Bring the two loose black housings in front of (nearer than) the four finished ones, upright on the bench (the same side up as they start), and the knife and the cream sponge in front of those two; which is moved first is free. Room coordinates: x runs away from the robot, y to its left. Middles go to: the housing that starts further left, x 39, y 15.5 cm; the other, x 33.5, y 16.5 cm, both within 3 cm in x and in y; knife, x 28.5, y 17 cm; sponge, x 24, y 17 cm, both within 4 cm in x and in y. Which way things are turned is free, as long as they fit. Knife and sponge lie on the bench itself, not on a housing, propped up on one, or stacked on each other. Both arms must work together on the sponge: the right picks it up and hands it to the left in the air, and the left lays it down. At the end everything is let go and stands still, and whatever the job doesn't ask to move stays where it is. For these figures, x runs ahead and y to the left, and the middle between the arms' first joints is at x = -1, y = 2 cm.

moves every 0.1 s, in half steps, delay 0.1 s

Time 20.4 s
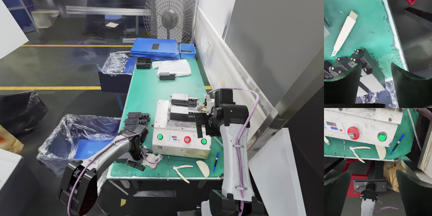C546 R553640340497589546600500506087 L470695331516598493454501411058

L588516565542596540500
L564538574538582532500
L527554555525552525500
L506560532517530517500
L495538512509516512500
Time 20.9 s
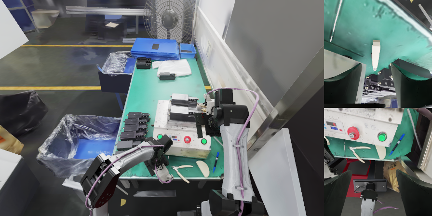C546 R553640340497589546600500506087 L486705339498600508415503447058

L492516502505510510500
L498498504504506508500
L500494506506504506500
L500494504506504506500
L500494504506504504500
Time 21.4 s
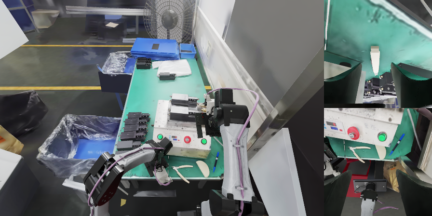C546 R553640340497589546600500506087 L485709339495599509413501450058

L500496504504504504500
L498496502
hold
hold
hold
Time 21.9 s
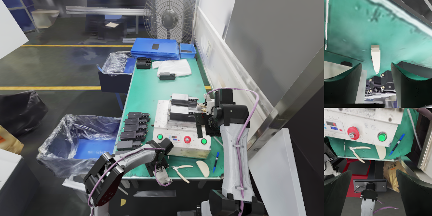C546 R553640340497589546600500506087 L485709340494599511412500452058

hold
L500516494498500500500
L499534490496500502500
L499538490
L498538492
L498530496
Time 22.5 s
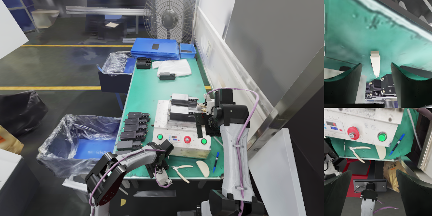C546 R553640340497589546600500506087 L486712339493599511412499453058

L498526498
L496526494496498502500
L491530490494498504500
L494524492496498504460
L494522494496498504460
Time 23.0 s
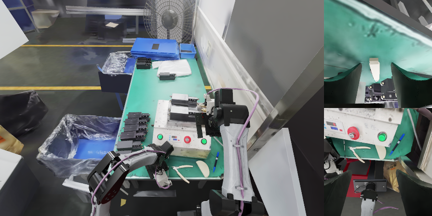C546 R553640340497589546600500506087 L486715339493599511412499453050

L489522491494498504460
L489520489492498504481
L489522489492498504485
L491520488492496502486
L491520490494498502486
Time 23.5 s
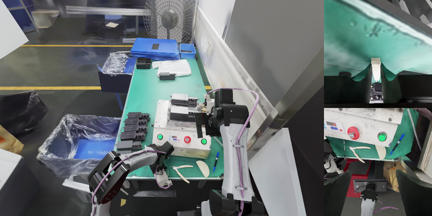C546 R553640340497589546600500506087 L486715339493599512412499453016

L504482504500498496490
L517444517505498490490
L523396523509498487490
L530352530513498483490
L525326523517494481490
L519320511517490479490
R503524486504500500472 L488378461513466481490
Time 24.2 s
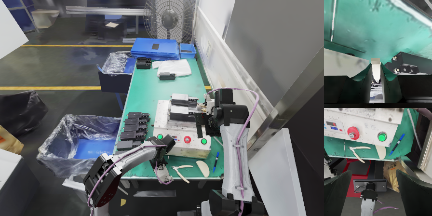C546 R553640340497589546600500506087 L486698340492599511412498453016

R506550472508498502472 L465438418511442483490
R511598449514496503484 L445484413509420483490
R516626437520494505500 L436504436513404481490
R516644439524490505500 L434506474519394481490
R515650451528486504500 L436502494525392481490
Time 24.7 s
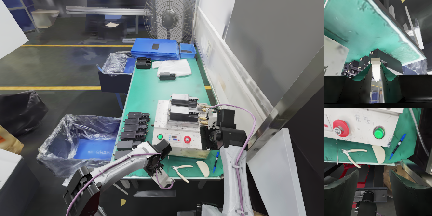C546 R557658335498584554600500504059 L479692326494599513434506425016

R514650459530484504500 L434498538529390482490
R510652459530482506500 L432496574531390484490
R504646470528480504500 L434526572526406492490
R497642480524480505500 L441562554514426501490
R490614493516480503500 L464572528508454502490
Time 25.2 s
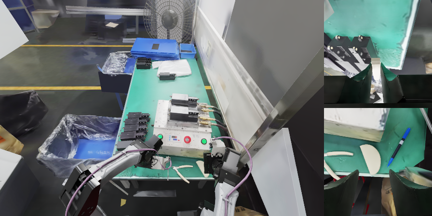C546 R564691327497570571600499505059 L467698334490597523490522403016

R486590497508484504500 L475570511506472502490
R486548501504488504500 L488538507506484500490
R488526497500492504500 L490512507504490500490
R492508498502494502500 L492496508504492500490
R494504500502494502500 L492494508506492500490
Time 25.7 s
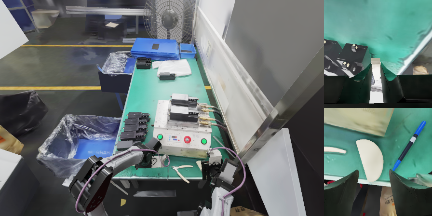C546 R563705327492567574599500511059 L464709336486596522503523403016

R494504498 L493494510506492500490
R494504498 L493494510506492500490
R494504498 L494496508504494500490
R496504500 L496496506
L500496504
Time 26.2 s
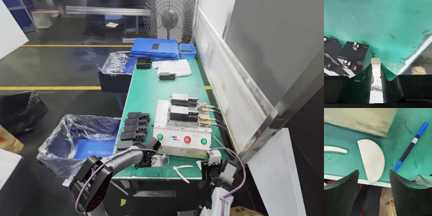C546 R562705327490566574599500513059 L463709337485596523505524403016

L500496504
L502496502
L502496502
L502496502
L502496502
L502498502
L502498502
L502498502
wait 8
R498518496
R496538492498502502500
R493544490496502504500 L498514494498500500490
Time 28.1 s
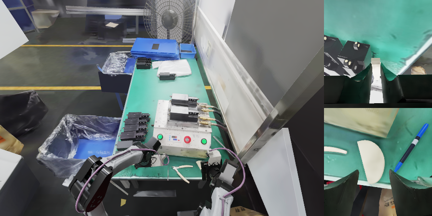C546 R562707327490565575599500513059 L463708337485596524506525403015

R496536492494502504500 L495532486496500502490
R498522496 L493538482
R500516498 L489542477492500506490
R496520492 L489540479492500506490
R493526486492502504500 L487540479490500507490
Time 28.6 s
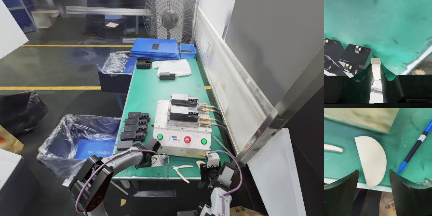C546 R562712327490565575599500514059 L464711338487596527507528404015

R491524484490502507460 L485534477490500507514
R493520484490502505460 L487528479490500507513
R493520484490502505460 L489526481490500507511
R493520484490502505463 L489524481490500507500
R493520482490502505463 L489524481490500507500
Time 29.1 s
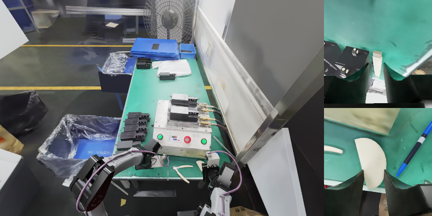C546 R562712328490564576599499514037 L464712337487596526507527404027

R493520482490502505463 L489524481490500507500
R508478504502502496490 L500490494498500502500
R521436525513504489490 L513450509506500496500
R513406523515500489490 L520402507512496491500
R506374528517498487490 L530360506517490485500
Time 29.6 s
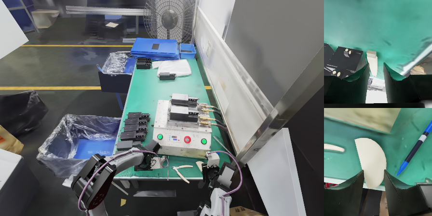C546 R562710327490565575599500514037 L462712335483596522506523403027

R459388512516484491490 L531366474517458481500
R416414497512472493490 L527396440511426481500
R379450479504464500490 L515436409501392482540
R368462476500464502490 L512456397499372482540
R369466486498468504490 L514462423501358480534
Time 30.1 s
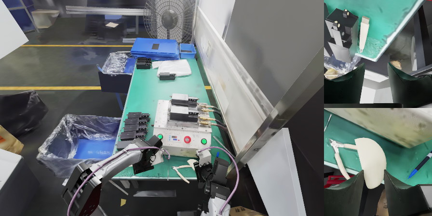C546 R546697324475562574594496535037 L462694323478597513539521411056

R374468495496472504490 L515464449503354480512
R378466507496476502490 L517460481507350478507
R377460515500478502490 L514460493507350478500
R375460517500478502490 L514466495507352480500
R371458520502476502490 L514468491507354480500
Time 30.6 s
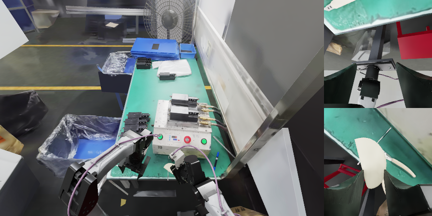C546 R516696321451565558576499565037 L461689315482598493596515476078

R368456530504474504490 L513458513511356479500
R364454538506470504490 L512448531513356479500
R360452542506468506490 L508454562511356483500
R356452544506464506490 L507458588511356485500
R381468529504466504490 L506468596513364487500
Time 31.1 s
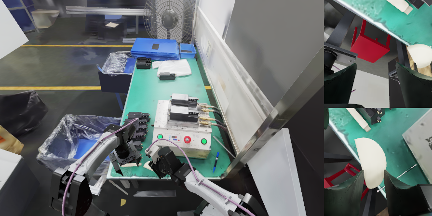C546 R489693327440567544559500580037 L459684322500600491578506563078

R407482515504468502490 L504484596511372489500
R442484503504478502490 L504518562504406492500
R460476504506484504490 L504542532498438494500
R470468506506490506490 L504538504492466496500
R474468506506492508490 L504522494492482496500
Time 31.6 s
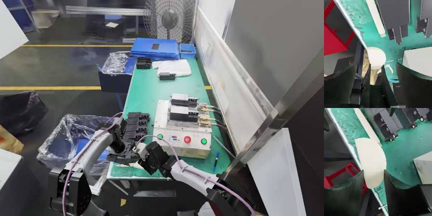C546 R478695329436569534548501588037 L458686335507600500526499597078

R476470505506494506490 L502504500498490496500
R478474505506496506490 L502500502500494496500
R482476505504496504490
R490486503
R494494500
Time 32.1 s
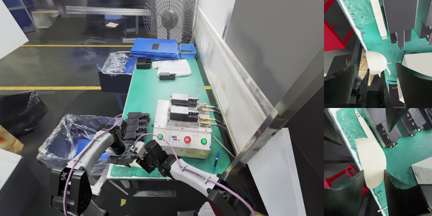C546 R475691330434566535546500589037 L458688334507600498521501598078

hold
R502504498
hold
hold
hold
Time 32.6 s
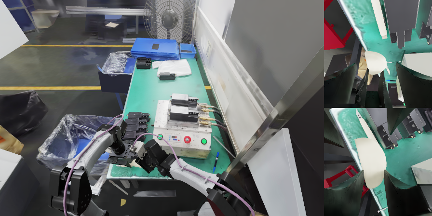C546 R475691330434566534545500589037 L459688334508600498520501598078

hold
L510500497
L522502495
L532504494
L540504492500502500500
L530516494
L516530495
L508536494496502502500
